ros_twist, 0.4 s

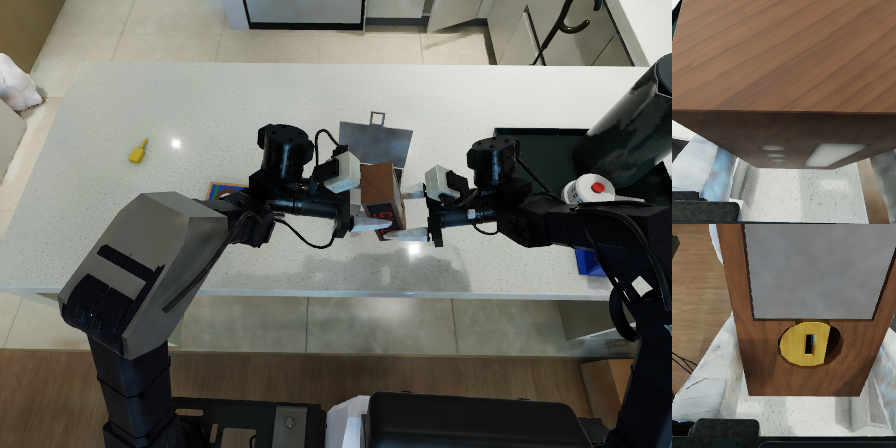R 353 -4 141, -4 96 -29, 100 4 -1, 62. L 353 17 180, 3 -97 -22, -100 -3 0, 62. Camera 72 74 691, 43 2 -90, 4 -100 0

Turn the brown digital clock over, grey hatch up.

right_twist: {linear: {x: 0.003, y: 0.000, z: 0.005}, angular: {x: 0.00, y: -0.01, z: 0.00}}
right_gripper: {position: 0.022}
left_twist: {linear: {x: 0.000, y: 0.000, z: -0.002}, angular: {x: 0.00, y: 0.01, z: 0.01}}
left_gripper: {position: 0.091}
